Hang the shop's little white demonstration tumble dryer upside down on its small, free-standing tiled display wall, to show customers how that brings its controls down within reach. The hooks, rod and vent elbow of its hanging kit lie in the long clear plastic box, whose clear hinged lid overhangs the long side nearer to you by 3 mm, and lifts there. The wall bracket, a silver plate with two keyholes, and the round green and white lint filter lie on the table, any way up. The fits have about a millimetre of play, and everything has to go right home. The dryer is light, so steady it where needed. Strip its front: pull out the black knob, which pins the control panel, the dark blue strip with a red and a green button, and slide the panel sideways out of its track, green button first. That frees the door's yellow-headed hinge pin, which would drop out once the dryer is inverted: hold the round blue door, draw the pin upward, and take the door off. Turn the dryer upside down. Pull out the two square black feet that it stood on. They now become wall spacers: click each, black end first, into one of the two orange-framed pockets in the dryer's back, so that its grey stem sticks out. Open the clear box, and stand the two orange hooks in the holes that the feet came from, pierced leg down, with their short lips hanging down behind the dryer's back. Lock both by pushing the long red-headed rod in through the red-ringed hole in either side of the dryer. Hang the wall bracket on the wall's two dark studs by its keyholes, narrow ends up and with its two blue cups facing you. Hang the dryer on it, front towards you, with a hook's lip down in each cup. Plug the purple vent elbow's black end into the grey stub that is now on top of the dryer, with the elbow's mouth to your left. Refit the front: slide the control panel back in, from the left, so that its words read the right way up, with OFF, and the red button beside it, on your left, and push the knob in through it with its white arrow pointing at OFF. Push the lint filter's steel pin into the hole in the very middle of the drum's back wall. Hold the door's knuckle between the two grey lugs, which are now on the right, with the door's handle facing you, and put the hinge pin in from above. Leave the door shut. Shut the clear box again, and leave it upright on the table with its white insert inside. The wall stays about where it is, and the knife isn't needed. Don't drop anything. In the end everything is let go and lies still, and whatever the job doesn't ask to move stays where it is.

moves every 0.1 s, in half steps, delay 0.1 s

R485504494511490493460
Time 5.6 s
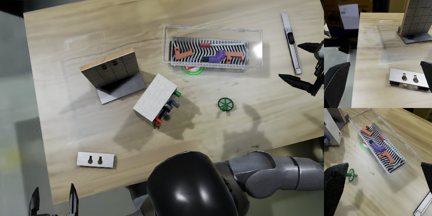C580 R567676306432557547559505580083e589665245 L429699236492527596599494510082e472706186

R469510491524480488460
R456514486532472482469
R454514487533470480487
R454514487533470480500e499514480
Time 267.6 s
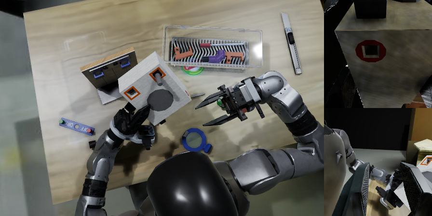C580 R514666272410482461461501592034e583684255 L487687288561451562484568571060e449705214

R505522491475500497500 L507500503495498496490
R505522493477500498500 L507500503
R504526495474502497500 L507500505498498495490
R504536495468502494500 L509500504496498494490
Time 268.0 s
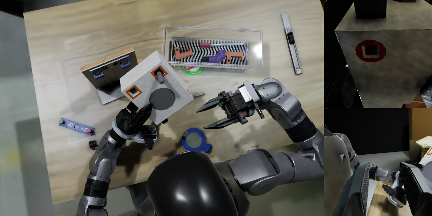C580 R515670271409477465461514591034e584685250 L488687288560451563484570570060e450705214

R503528497476502495500 L506502502
R503528499476504495500 L507502503
R503532499474506497500 L507500503497500497490
R501538498468506494500 L509500504495498496490
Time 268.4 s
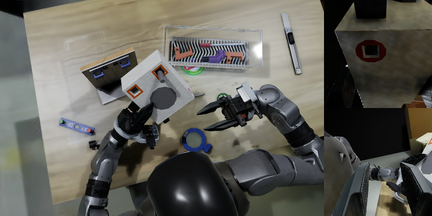C580 R516674271408474470463527589034e584686247 L489687289559451564484571569060e451706214

R500532500476504495500 L507500503
R500532500476504495500 L507500503
R499534502472508496500 L509500504495500496490
R497538503468510494500 L511500504495500496490
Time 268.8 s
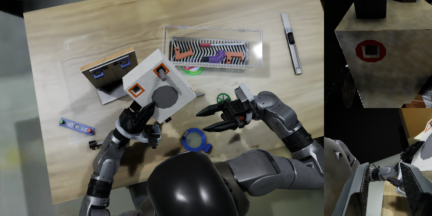C580 R516679271407472477467539586034e583687244 L490687289559452565484572568060e451706214

R497530501476506495500 L508500501
R496530500478506496500 L508500501
R497530501475508497500 L507498503498498495490
R495532502474510497500 L509500504496498494490
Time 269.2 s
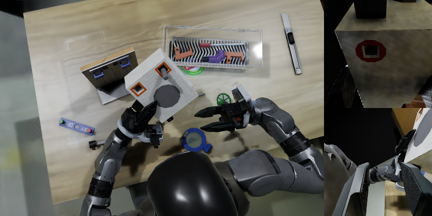C580 R515683272406471485472550582034e582688241 L491687290558452566485573567060e452706214

R495530502475508497500 L507500503495498496490
R496522499482506497500 L506502500
R498520499482506497500 L506500500
R496520500482506497500 L508502501
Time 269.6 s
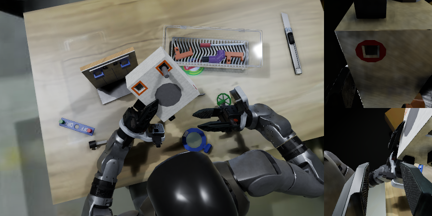C580 R514687273405470493476558578034e582690239 L492686290557452567485574566060e453707214

R496520500481506499500 L508502501497500497490
R496520500483506500500e491510484 L508500501
R496518500483506500500e491510484 L507502503
R496518499484506498500 L508500501497500497490
